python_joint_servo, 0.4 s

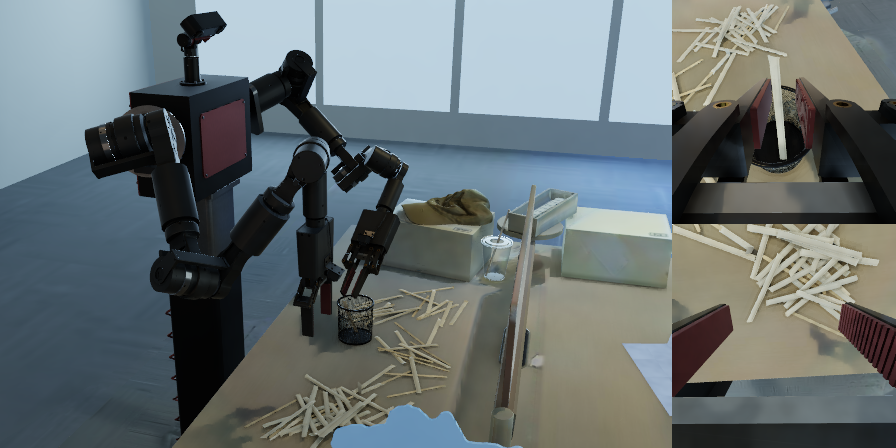R joints -69 60 127 -110 45 143 16, 446 -434 181, 0 2 -100, -1 -100 -2, 86. L joints 32 92 -53 -67 -72 57 41, 417 -148 129, -11 -79 -61, -99 14 -1, 22. Camera 943 -1675 885, -32 88 -34, 94 35 0
right.servo_j([-1.207, 1.056, 2.210, -1.921, 0.793, 2.488, 0.279])
right.gripper.move(0.086)
left.servo_j([0.559, 1.611, -0.927, -1.163, -1.252, 0.991, 0.713])
left.gripper.move(0.022)

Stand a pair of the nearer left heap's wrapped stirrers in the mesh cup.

left.servo_j([0.345, 1.529, -0.866, -1.218, -1.276, 1.298, 0.650])
left.gripper.move(0.032)
